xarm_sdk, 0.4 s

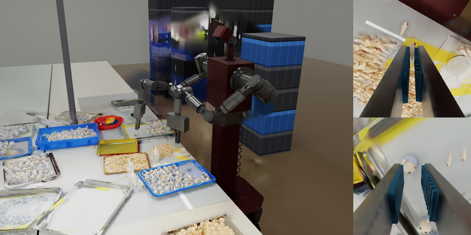R 532 -231 65, 17 1 -98, -47 -88 -10, 18. L 346 34 49, 1 1 -100, -44 90 0, 5. Camera 942 1681 839, -32 -88 -34, -94 34 0
right.set_servo_cartesian([531.9, -231.1, 64.6, -174.5, -8.3, -29.0])
right.set_gripper_position(206)
left.set_servo_cartesian([345.9, 33.7, 48.8, 179.8, 0.6, -153.9])
left.set_gripper_position(54)

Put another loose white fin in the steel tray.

right.set_gripper_position(199)
left.set_servo_cartesian([346.3, 10.8, 45.0, 184.0, -1.6, -148.9])
left.set_gripper_position(21)
